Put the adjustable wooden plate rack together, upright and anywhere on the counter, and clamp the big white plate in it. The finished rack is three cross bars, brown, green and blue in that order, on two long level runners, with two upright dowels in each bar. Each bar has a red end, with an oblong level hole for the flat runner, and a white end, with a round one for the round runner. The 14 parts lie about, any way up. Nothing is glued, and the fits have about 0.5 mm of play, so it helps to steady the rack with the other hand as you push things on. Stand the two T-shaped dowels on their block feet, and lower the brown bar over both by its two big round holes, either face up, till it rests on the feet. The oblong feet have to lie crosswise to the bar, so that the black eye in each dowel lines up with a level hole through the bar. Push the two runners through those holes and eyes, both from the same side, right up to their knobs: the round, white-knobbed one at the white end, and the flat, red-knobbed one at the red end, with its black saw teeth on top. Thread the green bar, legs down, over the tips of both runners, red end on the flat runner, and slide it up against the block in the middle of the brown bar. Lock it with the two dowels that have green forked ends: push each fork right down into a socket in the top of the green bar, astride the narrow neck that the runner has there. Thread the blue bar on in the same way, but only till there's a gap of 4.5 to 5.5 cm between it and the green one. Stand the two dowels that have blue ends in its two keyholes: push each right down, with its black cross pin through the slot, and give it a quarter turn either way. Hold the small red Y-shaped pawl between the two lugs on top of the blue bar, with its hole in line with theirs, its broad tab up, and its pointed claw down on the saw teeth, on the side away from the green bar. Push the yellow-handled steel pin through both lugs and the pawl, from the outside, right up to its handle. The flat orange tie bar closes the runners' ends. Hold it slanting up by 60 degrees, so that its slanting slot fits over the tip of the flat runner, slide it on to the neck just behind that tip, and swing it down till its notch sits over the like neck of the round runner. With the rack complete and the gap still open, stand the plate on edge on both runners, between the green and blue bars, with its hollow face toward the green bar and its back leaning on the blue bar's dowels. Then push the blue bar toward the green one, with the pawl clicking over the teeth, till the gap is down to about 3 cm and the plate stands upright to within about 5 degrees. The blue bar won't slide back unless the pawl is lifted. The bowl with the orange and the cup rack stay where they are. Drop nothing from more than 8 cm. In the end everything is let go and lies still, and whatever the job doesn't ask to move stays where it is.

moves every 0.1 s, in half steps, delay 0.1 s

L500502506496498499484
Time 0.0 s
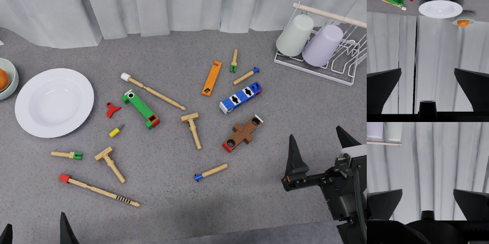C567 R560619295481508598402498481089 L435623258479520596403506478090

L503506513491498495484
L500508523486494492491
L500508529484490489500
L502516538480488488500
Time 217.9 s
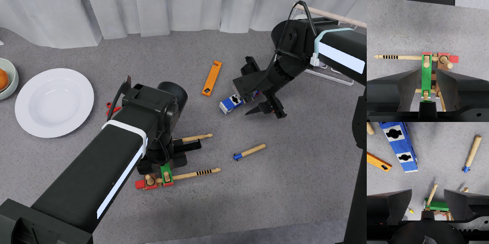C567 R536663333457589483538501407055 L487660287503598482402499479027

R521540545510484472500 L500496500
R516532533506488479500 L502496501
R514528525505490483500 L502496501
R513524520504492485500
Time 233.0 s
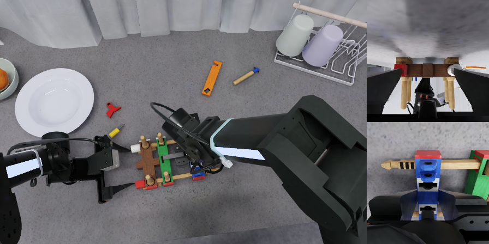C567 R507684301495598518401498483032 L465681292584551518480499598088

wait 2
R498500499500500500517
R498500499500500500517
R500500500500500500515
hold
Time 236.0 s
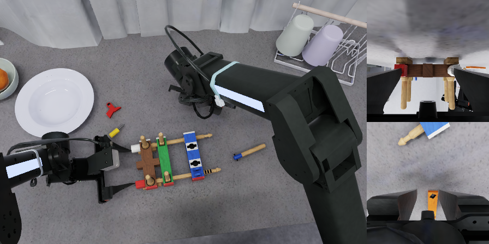C567 R516673338517594529409503541037 L465681292584551518480499598088

R541506553508530494500
R537506547507526496500
R543506547508528494500
R546508550508530494500
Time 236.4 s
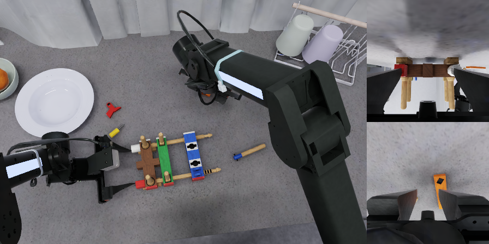C567 R522674347524592530417503556037 L465681292584551518480499598088

R543508541508526494500
R551510539506528493500
R551508541508528494500
R546508536508526494500
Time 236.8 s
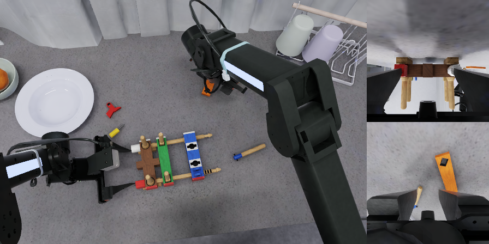C567 R530675356531590531428501569037 L465681292584551518480499598088

R546508527506522493500
R538506521506518493500
R534506518505516495500
R529506516504514495500
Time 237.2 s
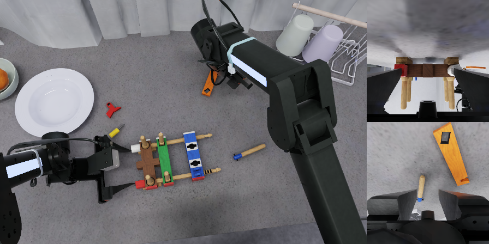C567 R537676360537588530437500578037 L465681292584551518480499598088

R522504512503512497500
R519504505501510496500
R519504505501508496500
R519504505501508496500
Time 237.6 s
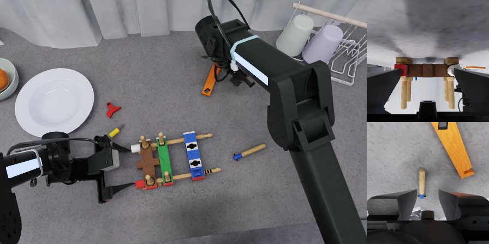C567 R539677363539587530442499581037 L465681292584551518480499598088

R521506506501508496500
R519504505501508496500
R515504504501506496500
R510504501
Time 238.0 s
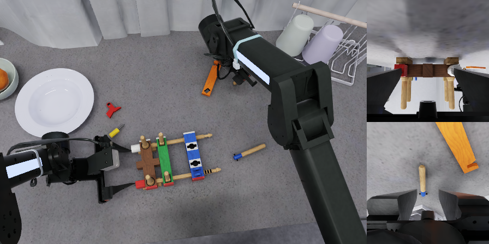C567 R542677364541586529445498584037 L465681292584551518480499598088

R506502500
R504502499
R504502499
R505502497
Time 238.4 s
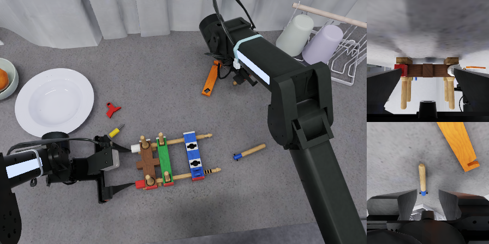C567 R542677364542586529446498584037 L465681292584551518480499598088

R505502497
R504502499
hold
hold
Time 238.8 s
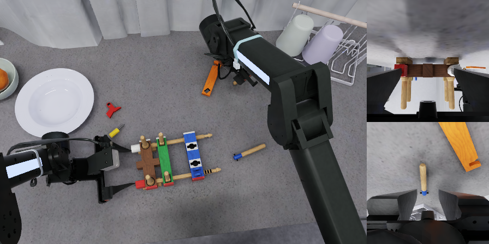C567 R543678364543586528446499584037 L465681292584551518480499598088

hold
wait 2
R512504503
R523506506
R534512512
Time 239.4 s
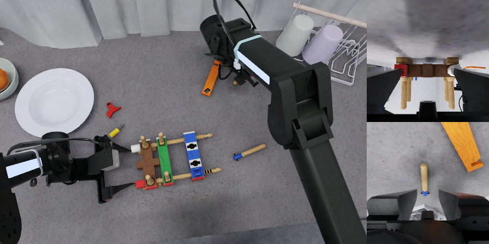C567 R545679364543586528446500584037 L465681292584551518480499598088

R535514516
R520510512
R509516511
R506522508
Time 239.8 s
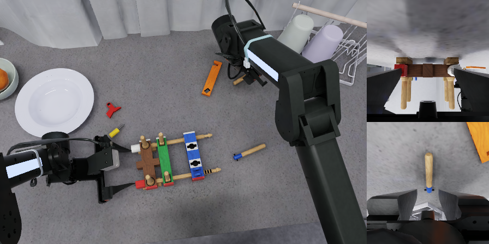C567 R550681366544585528447499585037 L465681292584551518480499598088

R506522508
R506518508
R502516507
R500516506
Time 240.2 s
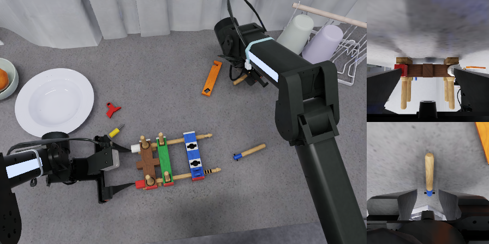C567 R552684367544585528447500585037 L465681292584551518480499598088

R500514506
R502514507
R502514507
R498512506
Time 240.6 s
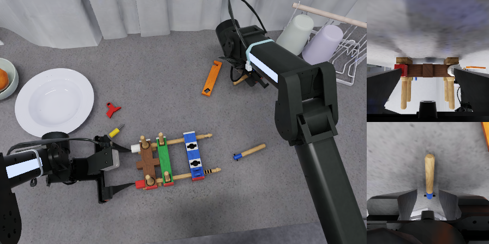C567 R554687368544585528447500585037 L465681292584551518480499598088

R495508505
R493504502
R493502502
R494502500
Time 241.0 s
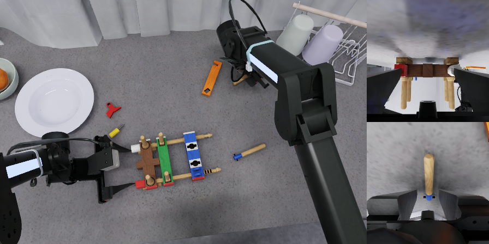C567 R554687368544585528447500585037 L465681292584551518480499598088

R494502500501498502464
R496502501501498502464
R496500499499498502478
R497500497498498501490
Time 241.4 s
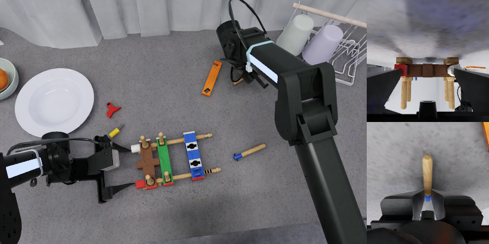C567 R553688368543585529446498584011 L465681292584551518480499598088

R497500497498500501490
R499500498498500501490
hold
hold
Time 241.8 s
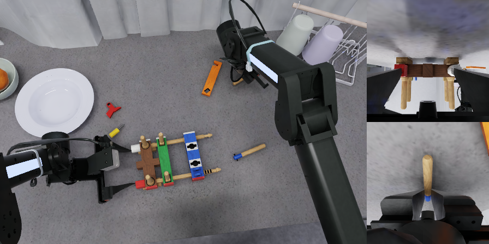C567 R553688368542586528446499584011 L465681292584551518480499598088

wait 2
R502488501 L496490501
R500474500 L490478499
R490460491499500504490 L489460501501496502460
R480448484498498508490 L492446506503494503460
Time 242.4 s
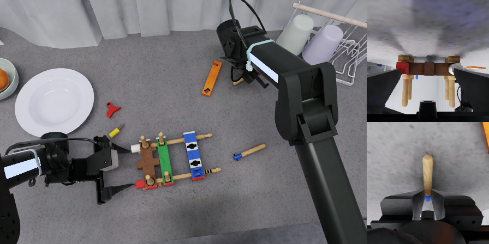C567 R553685367542587527446500584011 L464678291584551518479499598076

R461452468494496515490 L506440508500490506460
R448462455490496520490 L516442509498486508475
R459476462491496516490 L514460510498488508488
R457480461491498516490 L517466513500486506500
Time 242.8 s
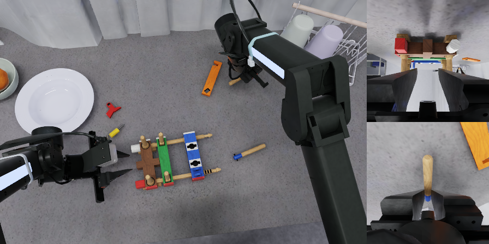C567 R546678360533591524443499582011 L467667293582553523474498596033

R453484454490498520490 L521466514500482508500
R446482448490496522490 L526456518502482509500
R442480449489496524490 L527456522502480509500
R442480449489496524490 L527458522499476510500
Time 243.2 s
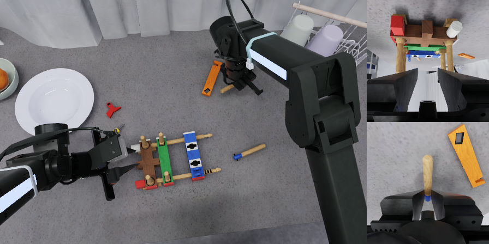C567 R537676351521596517442498581011 L472661294576557530465497594033

R444482449489496524490 L529460523499476510500
R442482447489496524490 L533460524502476509500
R442480447487496523490 L532462526502474509500
R444480449489496524490 L532462526502472509500
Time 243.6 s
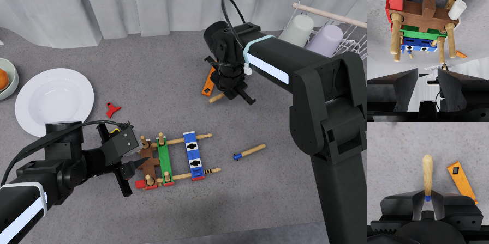C567 R527674341507599509440497580011 L479654296568562539453496588033

R442480447487496523490 L530466525502472509500
R443480445487496523490 L530470525504472509500
R442480447487496523490 L527472524504474507500
R442480447489496524490 L521476522505478505500
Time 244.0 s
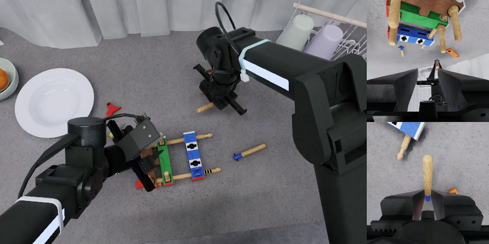C567 R517671330493600500438495578011 L486650299558566548442493581033

R442480447489498524490 L515480521505480504500
R442480447489498524490 L514484518505484504500
R449480453490498522490 L506484516506488502500
R457482461491498518490 L498486514506492502500
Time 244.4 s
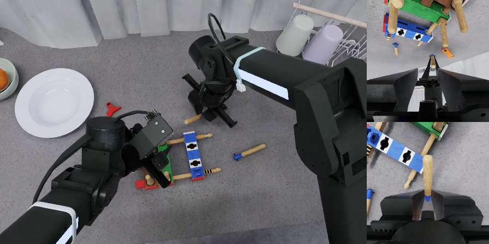C567 R508669320479598492437493578011 L490649300553567552436492576033

R465484470493498517490 L496486513506496500500
R470484475494498513490 L499486512506498500500
R478486482497498510490 L499486512506498500500
R481488484498498508490 L499486512506498500500
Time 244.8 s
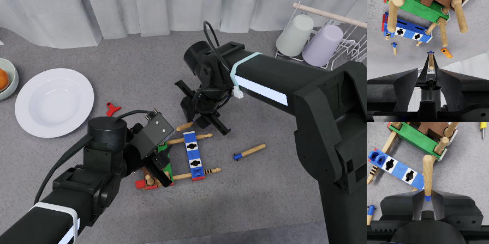C567 R503667315473595488437492577011 L489649301552567553435492575033

R483488487498500508490 L499488510
R485488487498500508490 L498492508
R485488487498500508490 L498496506
R485490487498500508490
